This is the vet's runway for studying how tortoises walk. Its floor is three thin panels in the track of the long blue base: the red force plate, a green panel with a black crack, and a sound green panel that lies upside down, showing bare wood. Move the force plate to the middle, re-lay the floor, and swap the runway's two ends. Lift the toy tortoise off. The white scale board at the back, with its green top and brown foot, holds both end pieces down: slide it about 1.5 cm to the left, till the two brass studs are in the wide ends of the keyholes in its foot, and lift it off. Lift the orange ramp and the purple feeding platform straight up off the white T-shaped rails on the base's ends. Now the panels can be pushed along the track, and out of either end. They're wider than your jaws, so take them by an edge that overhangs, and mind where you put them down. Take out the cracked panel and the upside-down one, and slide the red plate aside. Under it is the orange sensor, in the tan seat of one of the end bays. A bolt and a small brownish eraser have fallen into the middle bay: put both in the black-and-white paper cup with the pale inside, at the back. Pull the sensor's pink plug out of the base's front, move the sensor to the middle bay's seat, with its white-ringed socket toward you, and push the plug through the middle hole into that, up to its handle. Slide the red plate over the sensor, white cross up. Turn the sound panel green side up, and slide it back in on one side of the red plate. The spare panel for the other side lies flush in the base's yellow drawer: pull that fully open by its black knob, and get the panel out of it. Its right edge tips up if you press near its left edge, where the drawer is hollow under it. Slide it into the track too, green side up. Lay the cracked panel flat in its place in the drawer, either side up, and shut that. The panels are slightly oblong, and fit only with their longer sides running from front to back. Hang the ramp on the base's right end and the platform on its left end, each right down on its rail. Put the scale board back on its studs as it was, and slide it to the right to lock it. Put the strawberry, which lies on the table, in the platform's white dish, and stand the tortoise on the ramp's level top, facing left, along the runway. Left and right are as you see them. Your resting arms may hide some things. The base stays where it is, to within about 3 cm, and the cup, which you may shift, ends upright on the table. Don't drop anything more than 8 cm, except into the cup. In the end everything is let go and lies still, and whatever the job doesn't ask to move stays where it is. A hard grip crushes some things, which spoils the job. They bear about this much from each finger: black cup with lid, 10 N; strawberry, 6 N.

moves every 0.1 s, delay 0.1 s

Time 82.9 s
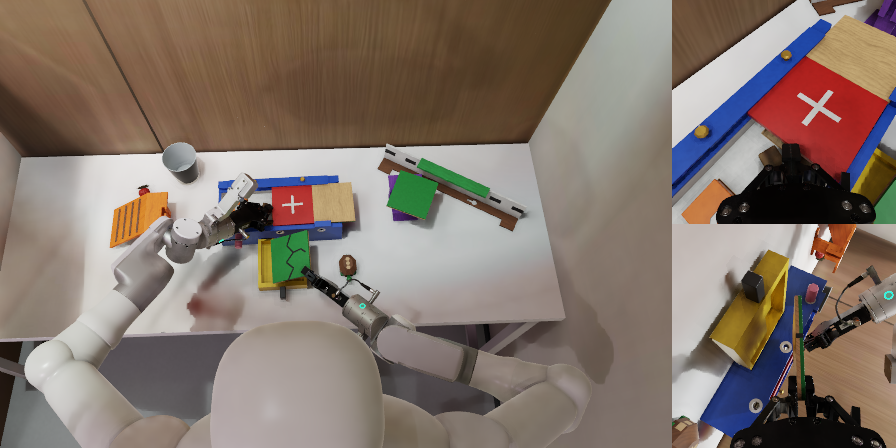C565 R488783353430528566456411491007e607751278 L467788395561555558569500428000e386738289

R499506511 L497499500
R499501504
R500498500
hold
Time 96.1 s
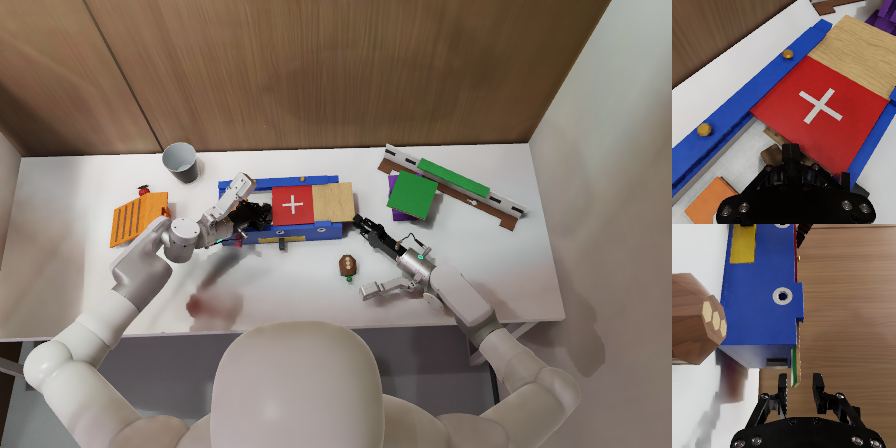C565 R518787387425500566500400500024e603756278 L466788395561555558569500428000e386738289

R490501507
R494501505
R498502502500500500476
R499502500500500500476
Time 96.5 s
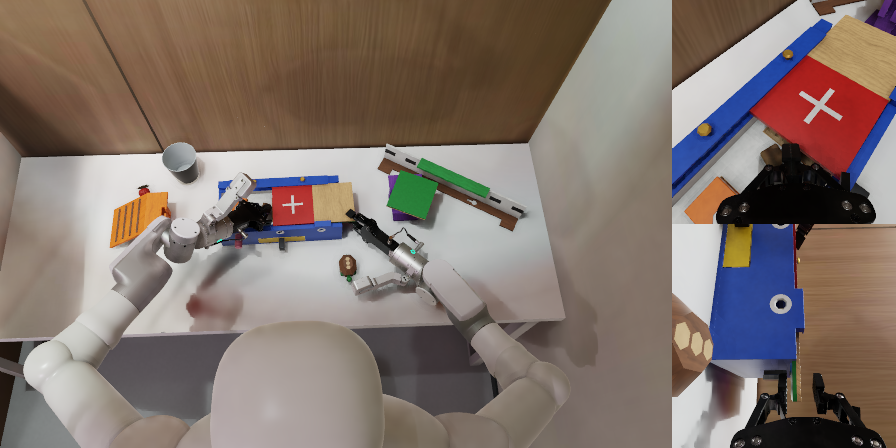C565 R514787390425499566500400500019e600758281 L466788395561555558569500428000e386738289

R500502499499499500486
R500501500500499500495
R500500500500500500495
R499500499500500500495
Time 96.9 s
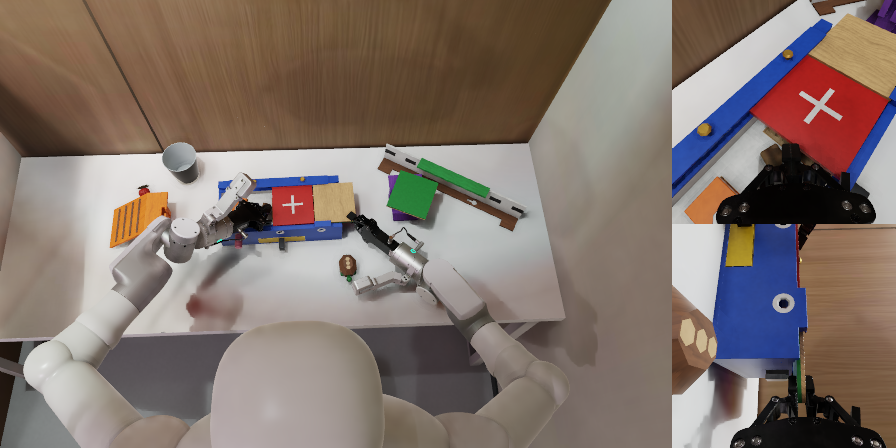C565 R515787390424500565500400500007e600758281 L466788395561555558569500428000e386738289

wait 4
R503500499
R506500500
R514500501
R520500502
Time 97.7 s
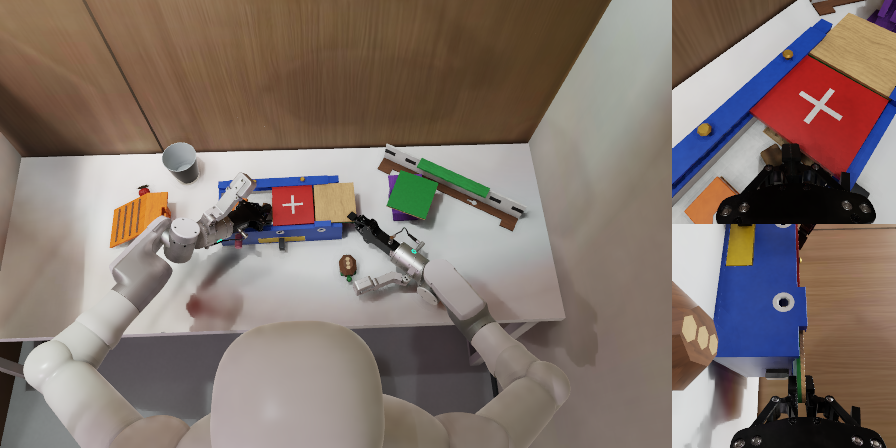C565 R516787390424500565500400500007e600757281 L466788395561555558569500428000e386738289

R524500503
R524499503
R521492503 L504500500
R517486503 L508500500
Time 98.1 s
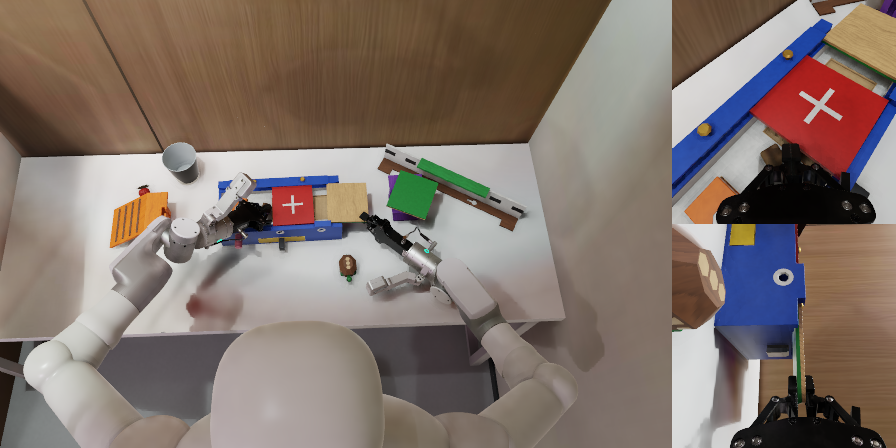C565 R523787390424500565500400500007e603755280 L466788395561555558569500428000e386738289

R509485503 L517500500
R505487502 L524500501
R502492501 L529500501
R502496501 L529499501
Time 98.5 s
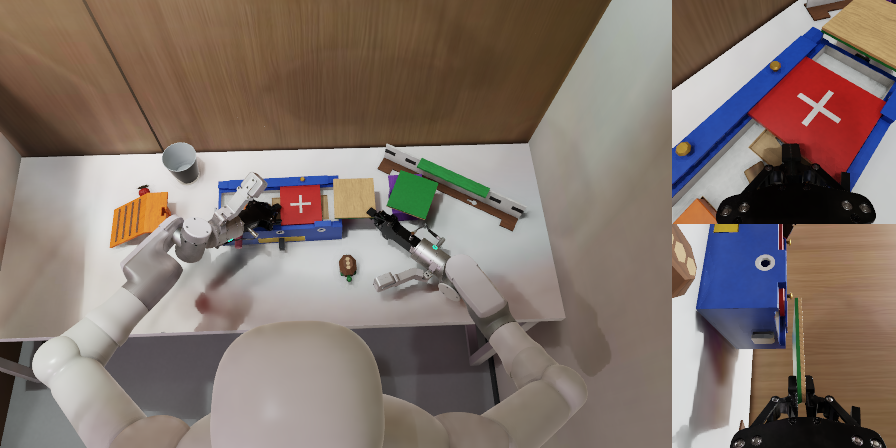C565 R526783390424500565500400500007e605753279 L473788396561555558569500428000e389739291

L525500501
R501499501 L521500501
R502499501 L513500501
R502499501 L507500500
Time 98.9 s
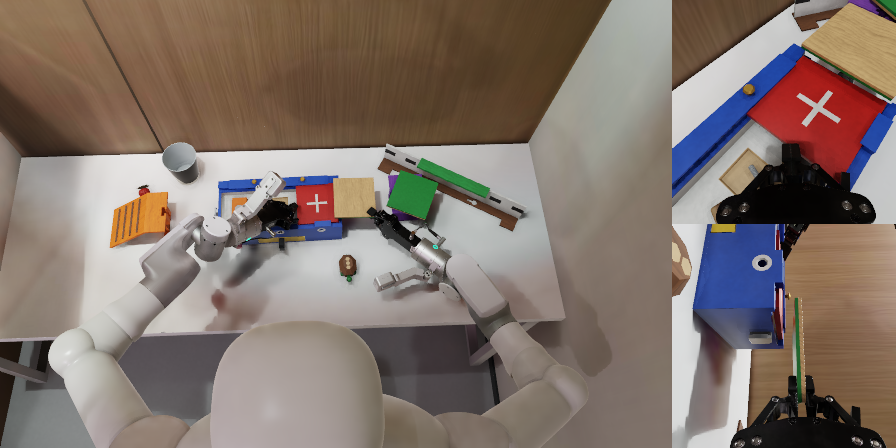C565 R526782390424500565500400500007e606753279 L482788396561554558569500428000e394741295

R499498501500502500495 L501497500
R496497500 L499493500
R490495496500505500495 L496485499499497497500
R486493495500508500495 L493481498498495494500
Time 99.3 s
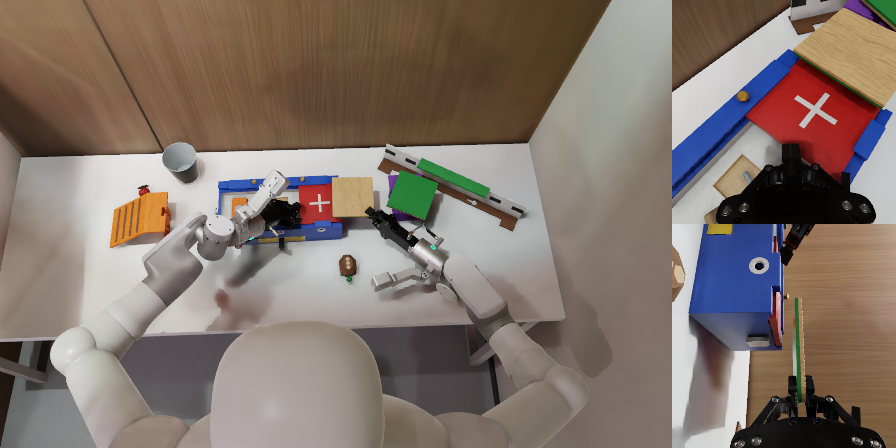C565 R525781390426500567500400500007e606753278 L484786396561554558569499428000e394741294

R480492491500507500495 L491482491492488481524
R480492492500507500495 L489485486486481468524
R479491492500508501495 L486492481482479460519
R477490492500508501495 L486493479481479457500
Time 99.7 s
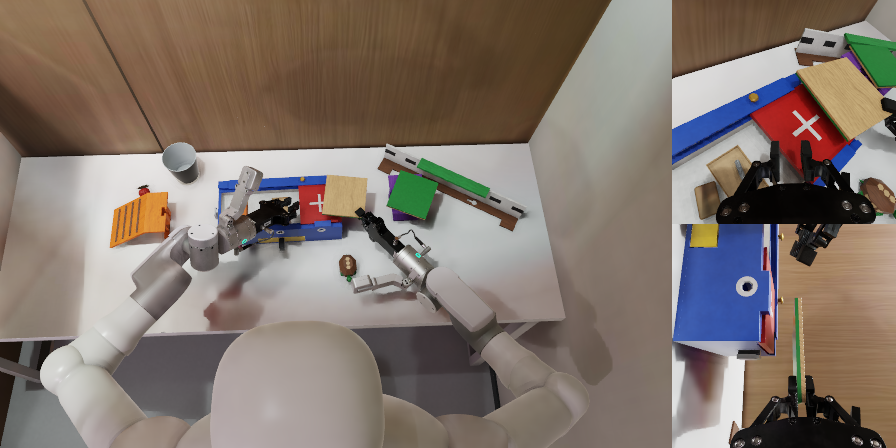C565 R518778388435500576500400500007e606755275 L481777393565541564576464445022e389746286

R476490491500507500495 L484494479479482456500
R477490491500507500495 L486493478479486454500
R477491491500507501495 L485493480480489454500
R477492491500508501495 L486495479480492455500
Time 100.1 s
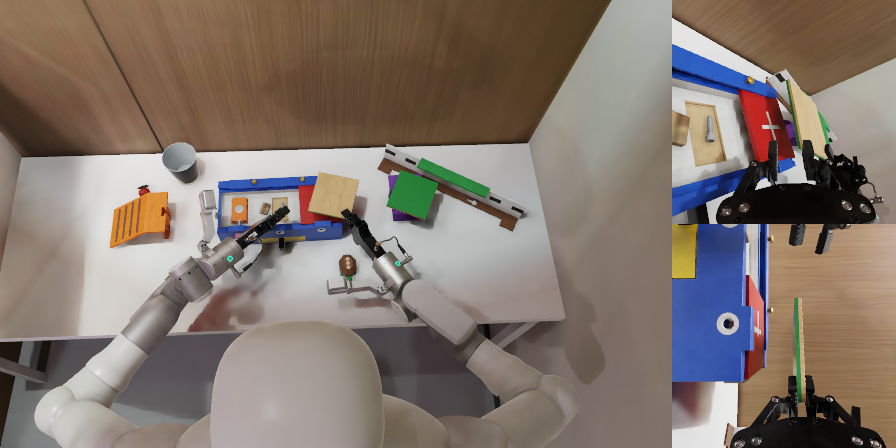C565 R510774385444500583500400500007e603759275 L476772385569515571541411480023e387756271

R477492491500508500495 L488497485485495468500
R475491490500507500495 L493499490490498480500
R477491492500507501495 L498498495496499490500
R478491492500507501495 L500501498e507510493
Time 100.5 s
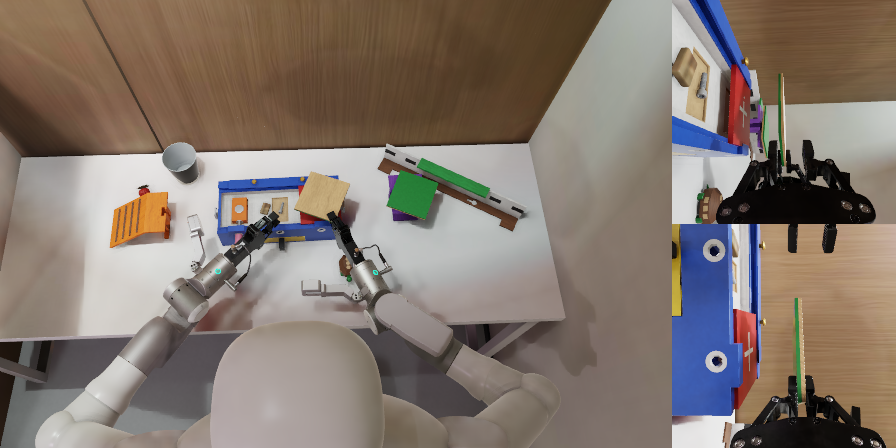C565 R502771382455500589500400500007e596764276 L472770380567500574501400499023e387761262

R484493494500504500495 Le508510494
R488494496500502500495
R496497500
R497498499
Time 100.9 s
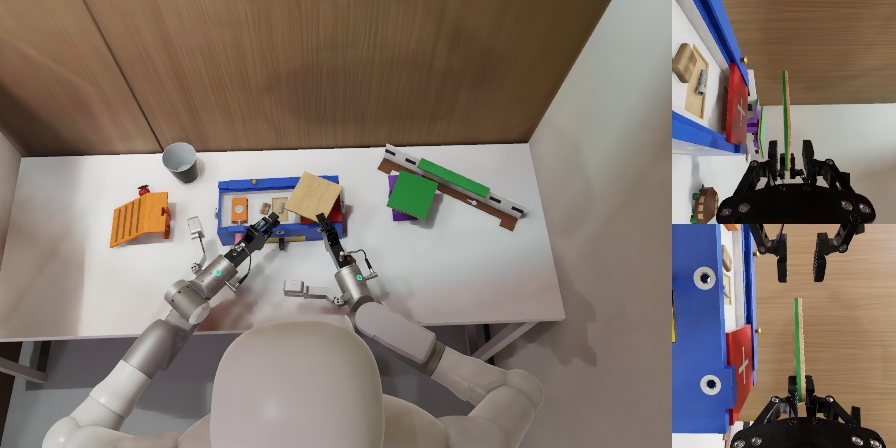C565 R497769381460500592500400500007e591767278 L472770380567499574500400500023e389763260

hold
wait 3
L503500503500501500500
L506499506500502500500
L512497512500503500500
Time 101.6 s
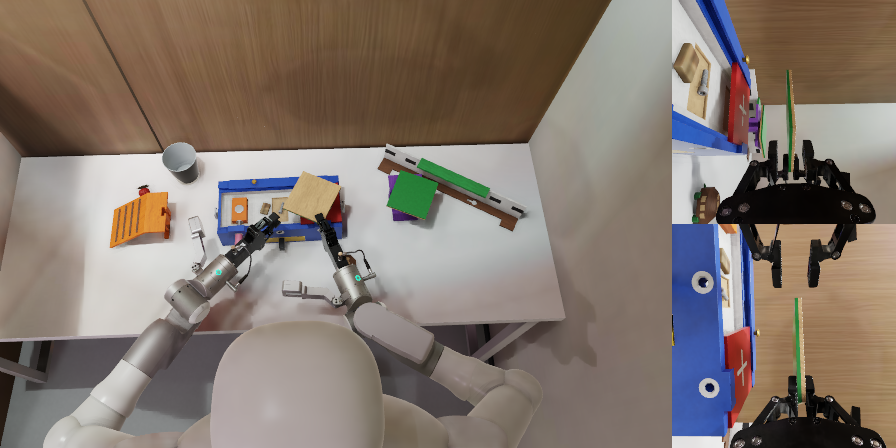C565 R496769380460500592500400500007e591767278 L472770380567500574500400500023e390764261

L517498517500503500500
L517497517e521511516
L515498514e520511512
L509497510
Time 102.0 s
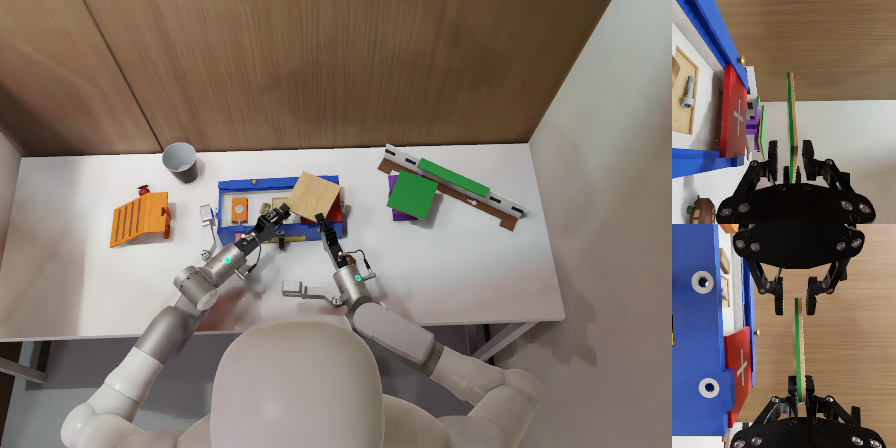C565 R496769380460500592500400500007e591767278 L479770386570500572500400500023e395766267

L506498507
L503499503500501500476
L502500501500501500476
L500500500500500500486
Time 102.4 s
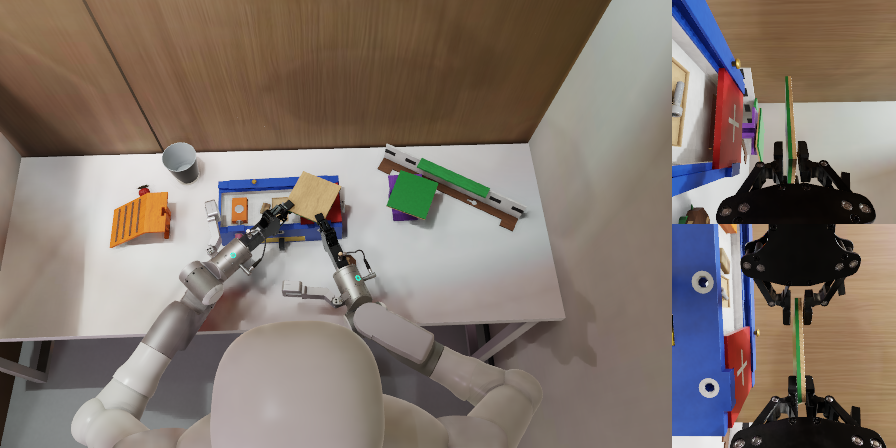C565 R496769380460500592500400500007e591767278 L481770388570500571500400500011e398767269

L500500500500500500494
L500500500500500500494
L500500500500500500494
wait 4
R500500500500500500518
R500500500500500500518
R500500500500500500515
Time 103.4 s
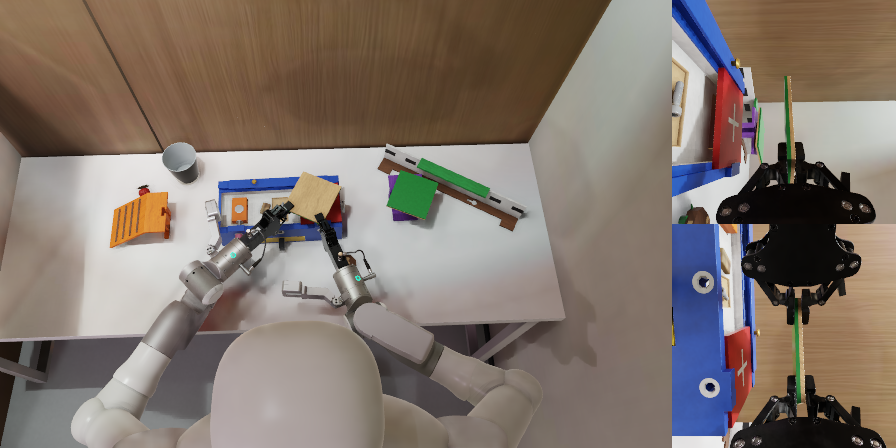C565 R496769380461500592500400500014e591767278 L481770388570500571500400500007e398767269

hold
hold
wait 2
R502500495
R504500490
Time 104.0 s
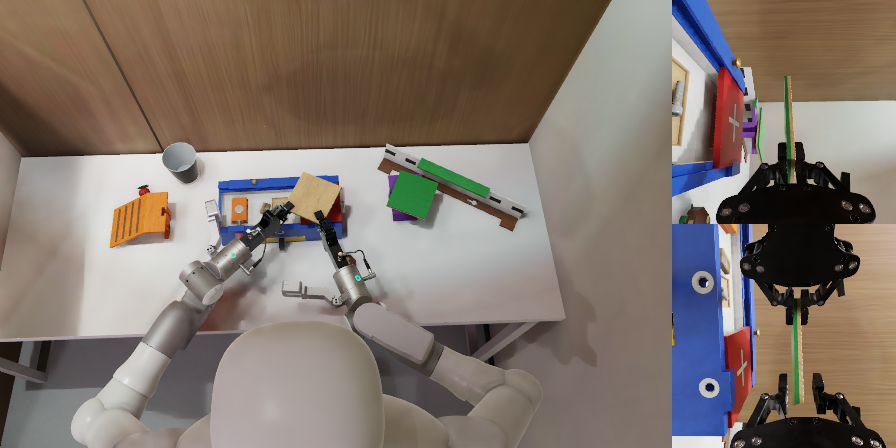C565 R496769380460500592500400500024e591767278 L481770388570500571500400500007e398767269

R513503482 L494497502504498505494
R520505476 L488494503509496510494
R536510484 L476486506519492522494
R548513495 L466482507527489531494
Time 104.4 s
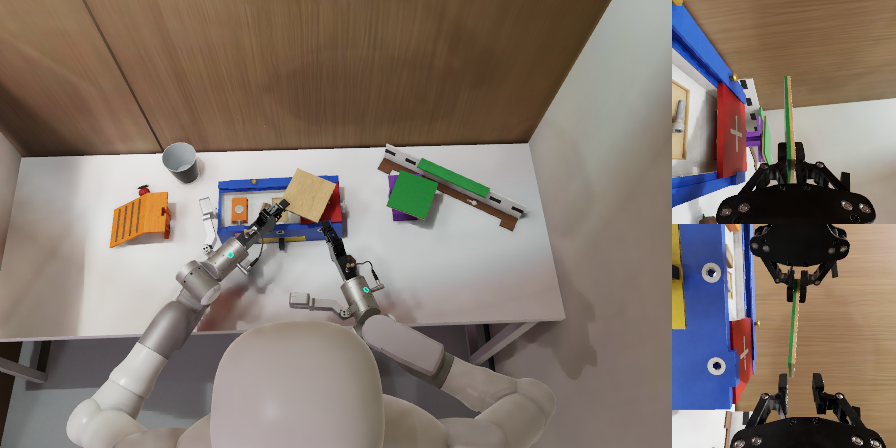C565 R502769373460499592500400499024e598764273 L476768389566501575513401490007e395765268

R559516504 L460479508529487537494
R561517507 L460481507527486540494
R565519510 L460485503525487542494
R565520510 L460491499523487543494
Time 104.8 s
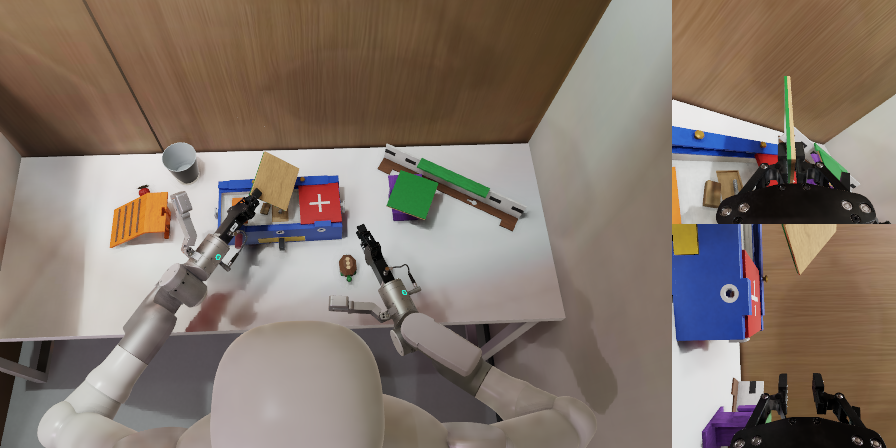C565 R524774374459499591501400499024e610756264 L460761393550501587565434463007e386758266

R565519510 L459500494520487544494
R565519510 L460504491518487545494
R563518510 L459506490516486547494
R561517509 L460506489514486547494
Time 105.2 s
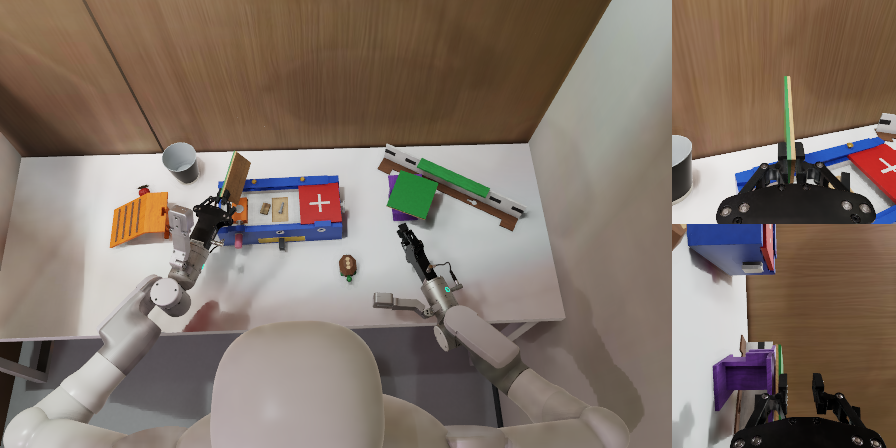C565 R548780378459499591501400499024e617746259 L442760391530500595595501470007e378748262

R545513507 L460510487510487547494
R531509505 L459514485507486548494
R514505502 L459521480505486549494
R508503501 L460527475503486549494
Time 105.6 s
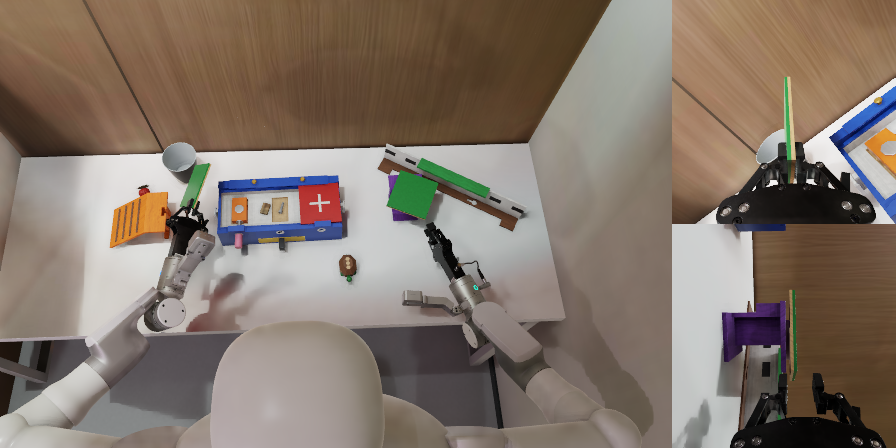C565 R563784380460500592500400500024e619742258 L424764386509500600574567494007e373741258

R503501500 L460533472499486547494
R503501500 L462534472497486547494
R503501500 L471533478496490536494
R502502500 L480533484496493524494
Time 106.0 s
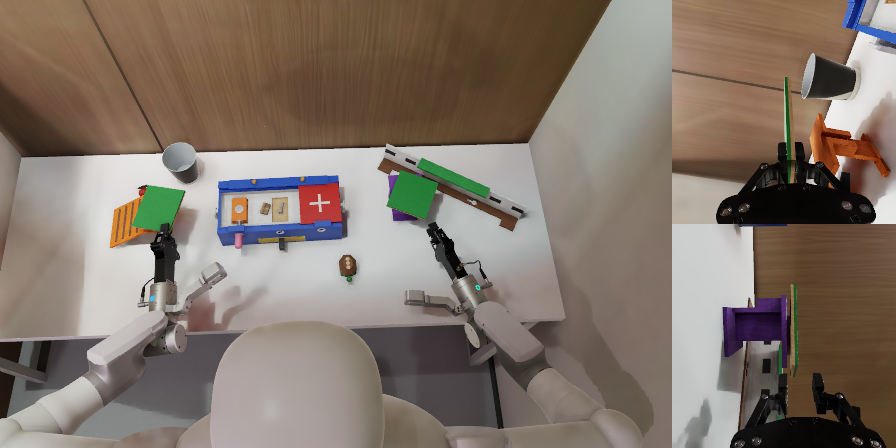C565 R564784380460500592500400500024e620742258 L408776376489499599515599502007e371738255

R502501500 L490527492498496512494
R502501500 L499523497499499503494
R502501500 L501513499
L501507499
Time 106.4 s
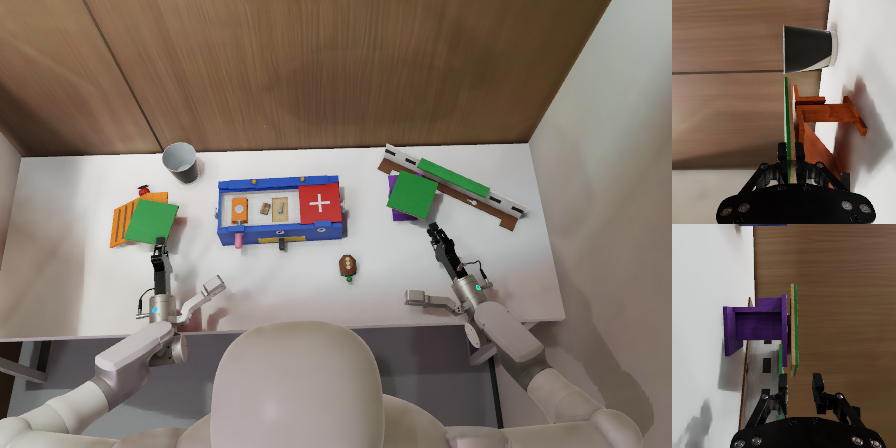C565 R564784380460500592500400500024e620742258 L403785373484500599500600500007e372741256

L501503499
L502502499
L502501499
L502501500
